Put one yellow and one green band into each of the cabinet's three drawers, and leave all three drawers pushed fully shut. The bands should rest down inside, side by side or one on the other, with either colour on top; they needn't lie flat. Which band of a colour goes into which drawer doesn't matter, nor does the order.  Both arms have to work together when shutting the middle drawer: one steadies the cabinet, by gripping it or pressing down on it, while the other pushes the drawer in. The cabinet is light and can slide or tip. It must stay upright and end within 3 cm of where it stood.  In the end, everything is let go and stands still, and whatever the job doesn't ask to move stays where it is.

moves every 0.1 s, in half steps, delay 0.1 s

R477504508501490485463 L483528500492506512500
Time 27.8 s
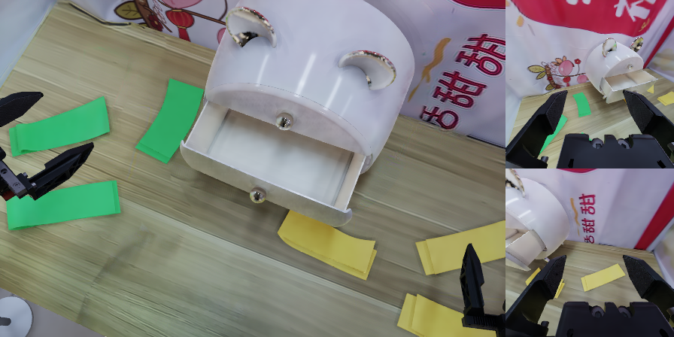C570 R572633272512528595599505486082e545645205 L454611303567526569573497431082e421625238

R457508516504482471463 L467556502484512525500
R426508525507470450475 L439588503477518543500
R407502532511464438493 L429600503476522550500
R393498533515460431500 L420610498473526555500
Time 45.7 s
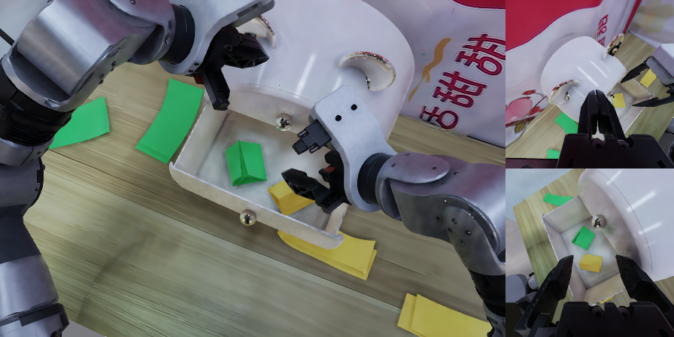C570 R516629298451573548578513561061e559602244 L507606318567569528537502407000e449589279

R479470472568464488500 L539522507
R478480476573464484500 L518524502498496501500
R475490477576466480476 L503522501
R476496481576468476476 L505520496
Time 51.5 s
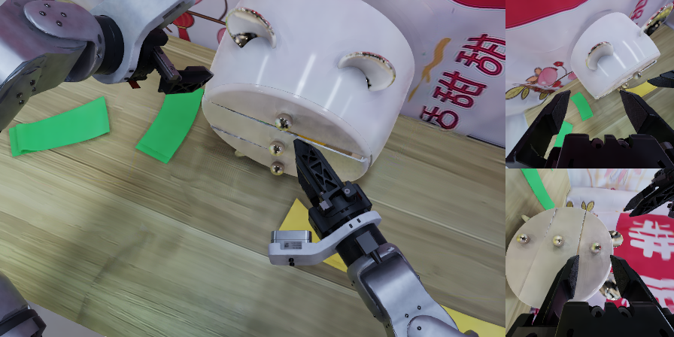C570 R514627299451509587489401505044e568615228 L487608322552571547558511419073e437588272

R505488509 L431592521481472507500
R505492507 L443600519481472507500
R504496505 L445604518483470506500
R503498503 L459608517483472506500
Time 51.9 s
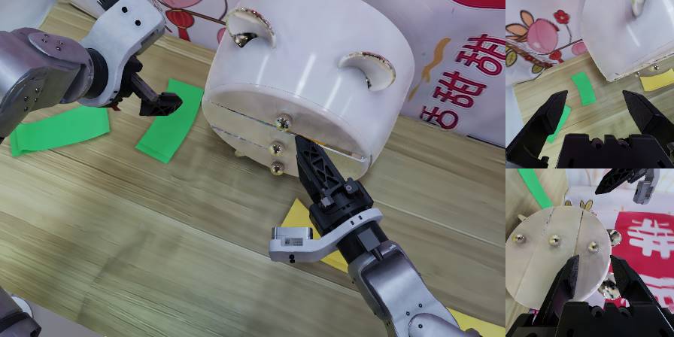C570 R514626300452508587490401504044e568615228 L473630324537582543571504430081e433593271

L470612517485472506500
L485612516487472505500
L487610518491472505500
L495584517495476504500
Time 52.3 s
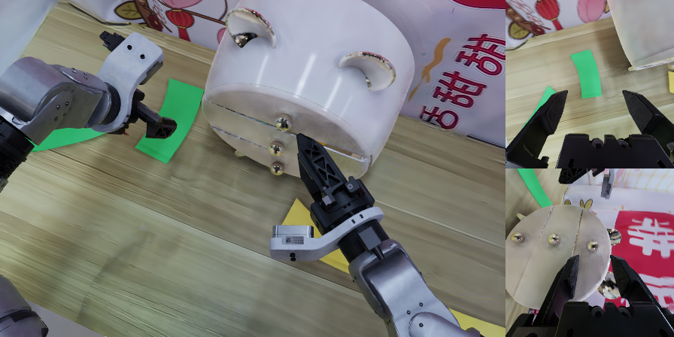C570 R514626300452508587490401504044e568614228 L468652325526589537581501441081e435601273

L495562517499480503500
L497526516503488501500e510528505
L499506513504494499500e504516500
L499490515506498500500
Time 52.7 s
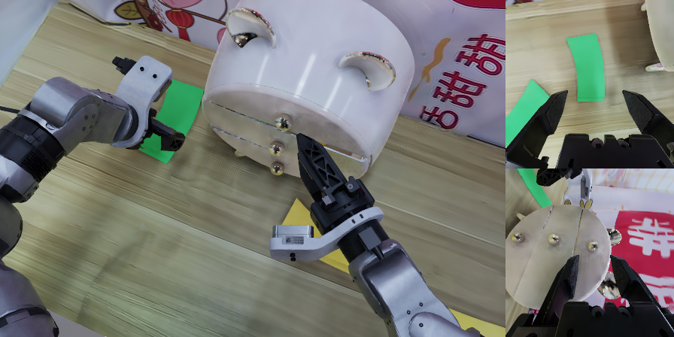C570 R514626300452508587490401504044e568614228 L468664326521591535586500449081e438607275

L497486514506498500500
L498488511
L500488511
L497492510
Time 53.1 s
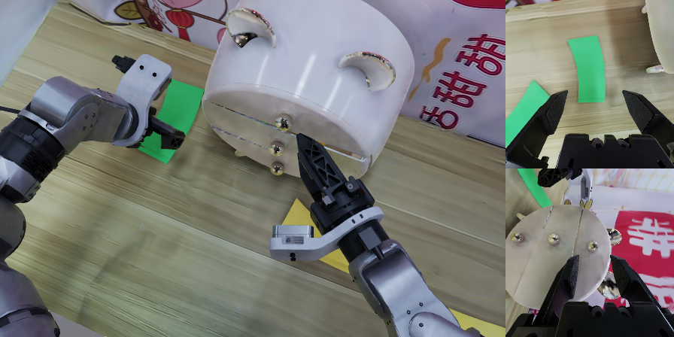C570 R514626300452508587490401504044e568614228 L468664326521591536586500450081e438608275

L498494507
L498494505
L500496504
hold
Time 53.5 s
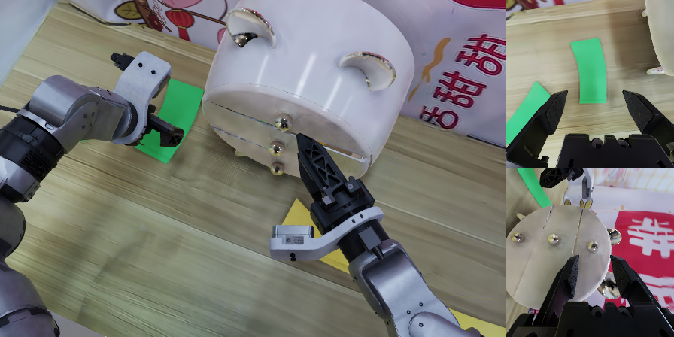C570 R514626300452508587490401504044e568614228 L467663327521590537587501450081e438608275

hold
hold
hold
R491502516 L504524505
R484504532 L507548512
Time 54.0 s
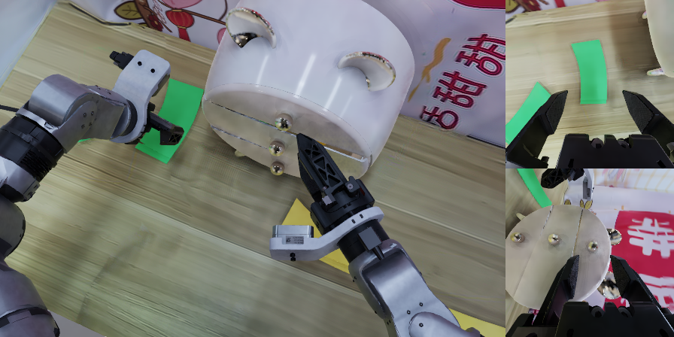C570 R514626300452508587490401504044e568614228 L467663328521590538587501450081e438608275

R480506539 L506562517
R485512535 L501564515
R487512528 L495552510
R488512526 L494542502
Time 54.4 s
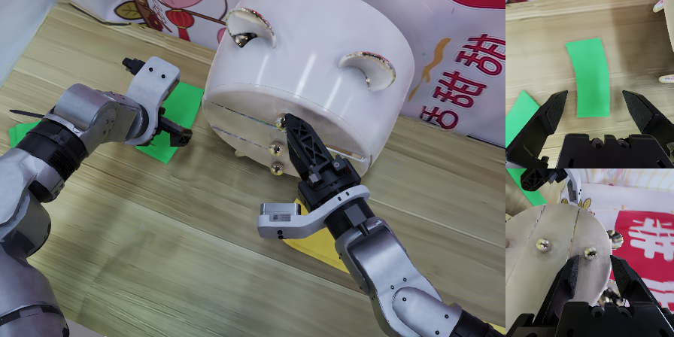C570 R511625307452507588491400503044e564616234 L470672331522590538587500450081e443612276

R490508514497500499464 L493534498
R496506506499500498464 L499532496
R498504501499500498476 L499524496
R497502499500498500490 L498516494
